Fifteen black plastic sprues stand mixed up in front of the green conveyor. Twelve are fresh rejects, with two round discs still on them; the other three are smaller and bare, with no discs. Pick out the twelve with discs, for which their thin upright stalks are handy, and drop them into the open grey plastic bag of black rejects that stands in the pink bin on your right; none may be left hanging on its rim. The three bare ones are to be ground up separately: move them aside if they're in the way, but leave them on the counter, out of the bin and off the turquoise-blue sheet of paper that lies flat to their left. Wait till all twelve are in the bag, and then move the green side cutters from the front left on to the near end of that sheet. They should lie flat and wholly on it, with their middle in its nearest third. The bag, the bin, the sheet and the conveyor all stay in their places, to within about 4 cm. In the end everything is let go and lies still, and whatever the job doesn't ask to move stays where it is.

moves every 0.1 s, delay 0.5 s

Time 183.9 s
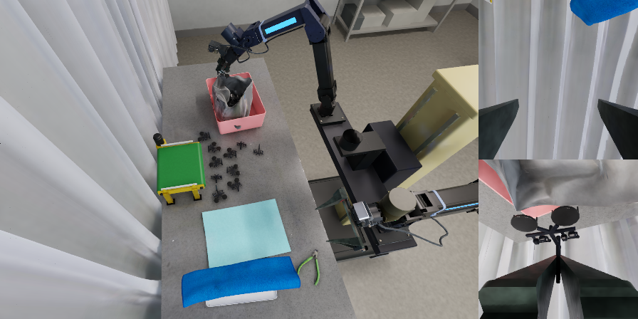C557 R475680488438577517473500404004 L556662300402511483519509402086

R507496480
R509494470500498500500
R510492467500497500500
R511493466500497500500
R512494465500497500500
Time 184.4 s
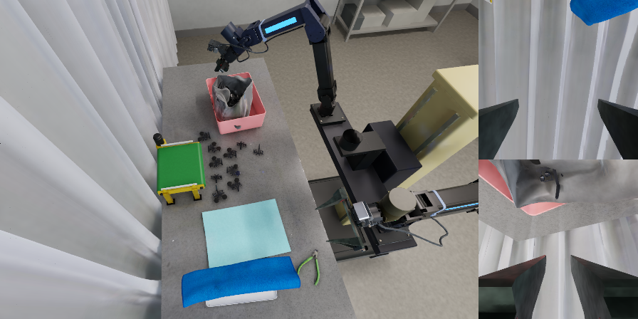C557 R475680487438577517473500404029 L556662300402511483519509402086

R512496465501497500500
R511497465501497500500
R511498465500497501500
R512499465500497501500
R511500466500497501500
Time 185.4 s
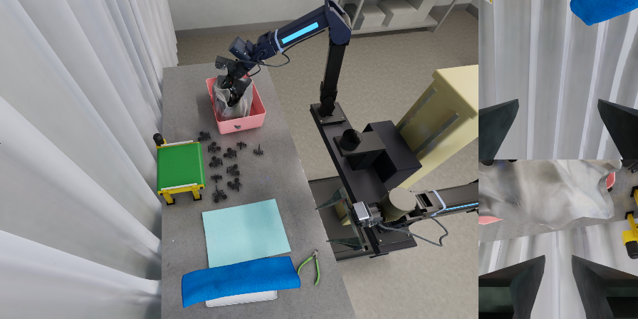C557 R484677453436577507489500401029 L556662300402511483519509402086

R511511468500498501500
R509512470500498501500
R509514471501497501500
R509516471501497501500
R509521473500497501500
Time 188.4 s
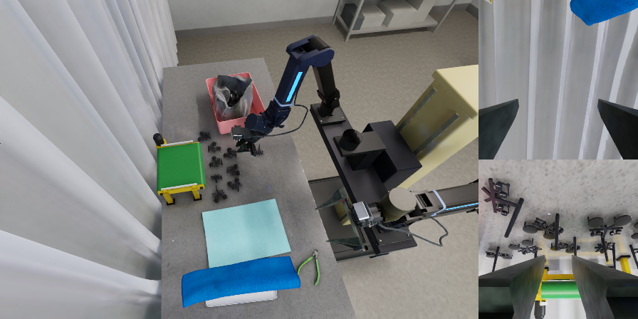C557 R499719402437577490515499401029 L556662300402511483519509402086

R500500501
hold
hold
R496509499
R491519498
R489523498
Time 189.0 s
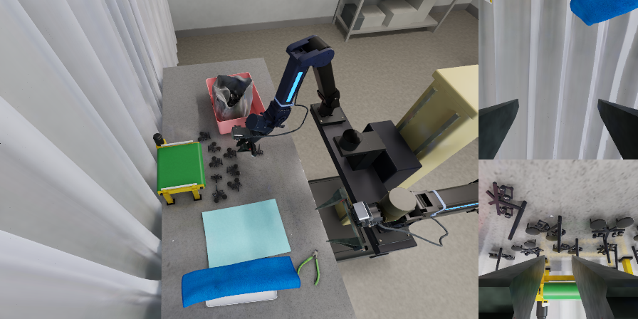C557 R499719403437577491514500401029 L556662300402511483519509402086

R488520498
R492510498499499502470
R497503499500499501470
R498500498500499501484
R500501499
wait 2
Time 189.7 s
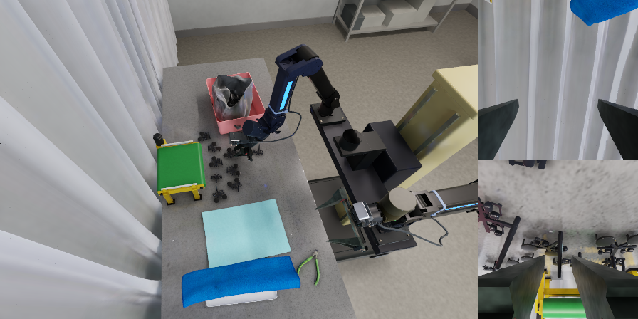C557 R496728403437577492513500401016 L556662300402511483519509402086

R504489500
R507477501
R511460504500501500496
R513451506500502499496
R515445512500504499496
R517444516500506498496
R516445523501509498496
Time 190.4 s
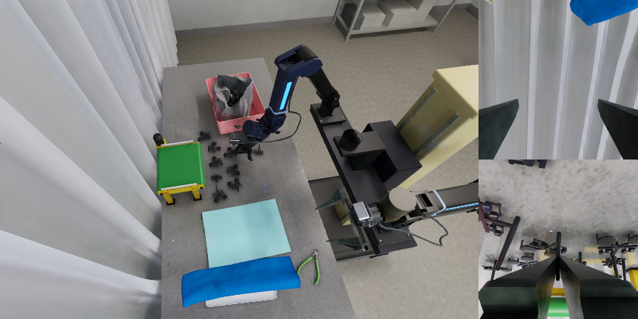C557 R496724403436576491513500401004 L556662300402511483519509402086

R515447528501511498496
R511449536501512498496
R508450540500512498496
R506459544500511498496
R504466546500511498496
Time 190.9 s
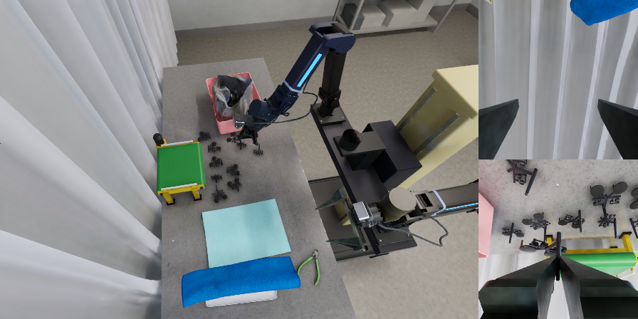C557 R502698408435576494508499400004 L556662300402511483519509402086

R503477542500510498496
R501482537500509499496
R500489535500509500496
R498490536500509501496
R497494536500509501496
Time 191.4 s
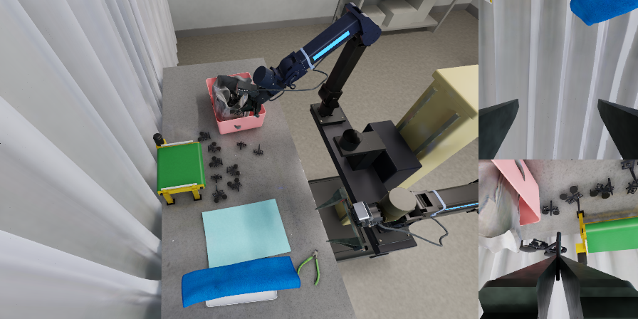C557 R504676427436576507488500401004 L556662300402511483519509402086

R496496536500509501496
R496501536499509500496
R495502536499509501496
R495505534500507502496
R495506529500505502496
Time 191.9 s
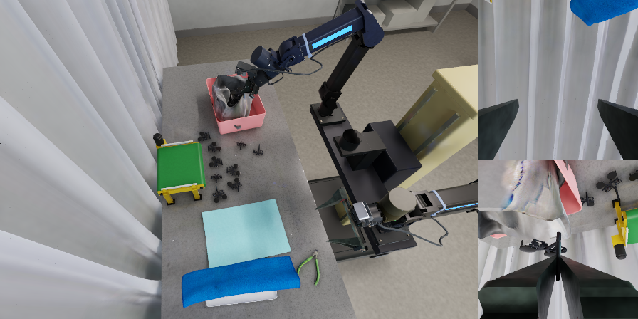C557 R504671445438577518472500404004 L556662300402511483519509402086

R496505521500503502496
R498506516
R499506513
R499505512
R499504509500500500496
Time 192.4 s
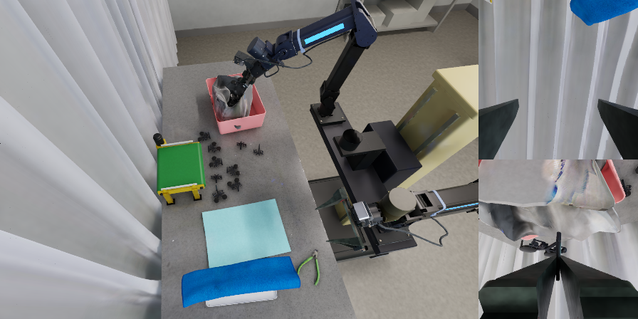C557 R502675462442577527458500409004 L556662300402511483519509402086

R499503507
R499503506
R499502507
R499502506
R499502506
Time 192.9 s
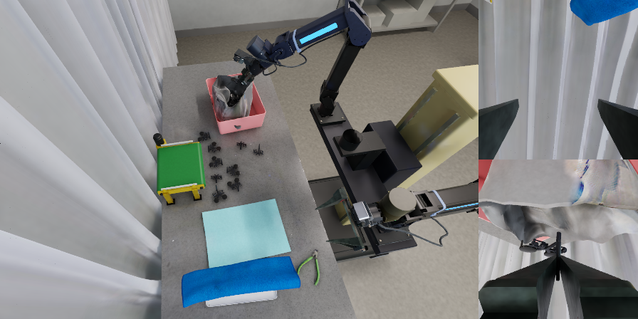C557 R502678468442577528457500410004 L556662300402511483519509402086

R499501503
hold
hold
hold
hold
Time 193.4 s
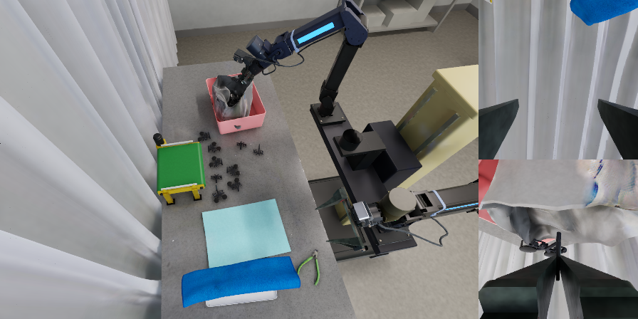C557 R502680472443577529456501410004 L556662300402511483519509402086

hold
R500498500500500501527
R500496500500501501527
R500496490500499501519
R500498480500497500500
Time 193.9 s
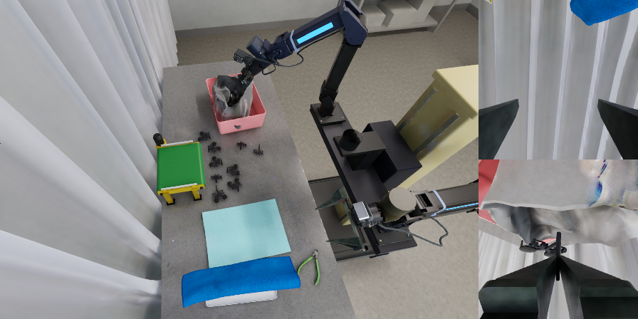C557 R502680472443577528457501410004 L556662300402511483519509402086

R501501469500494499500
R502502465500492499500
R502502463500490500500
R502502463500490500500
R501502463500490500500
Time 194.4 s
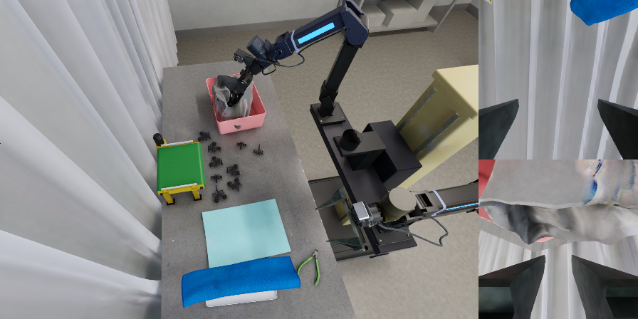C557 R502679468441576526460500409029 L556662300402511483519509402086

R500502463500490500500
R501503463500490501500
R501503463500490501500
R501503464500490501500
R500504464500490501500
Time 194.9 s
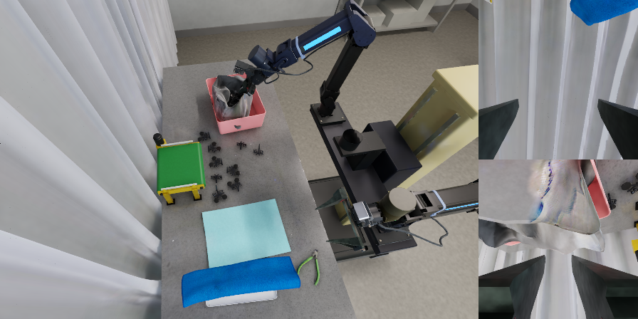C557 R502681450438577516476500403029 L556662300402511483519509402086

R501506464500490500500
R501507464500490500500
R502508464500490500500
R502509464500490500500
R501510464500490500500
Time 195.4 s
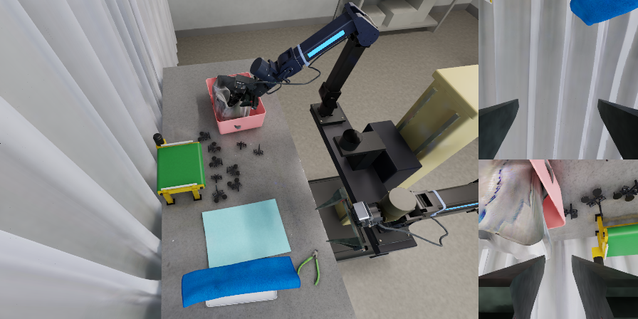C557 R503682432435576503495500400029 L556662300402511483519509402086

R501510464500490500500
R501510463500489500500
R500510463500489501500
R500510463500489501500
R500511463500489501500
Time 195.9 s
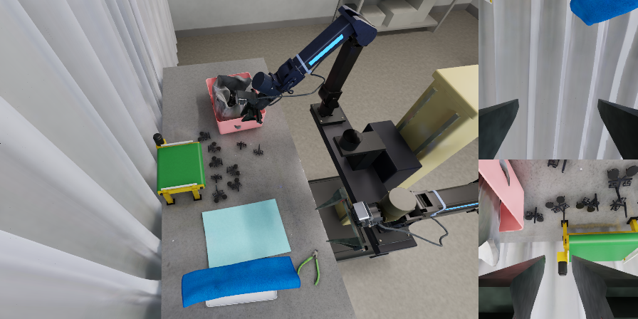C557 R504686414436577491513500401029 L556662300402511483519509402086

R499512463500488501500
R499513463499488501500
R499514463499488500500
R499515464500488500500
R499516465500488501500
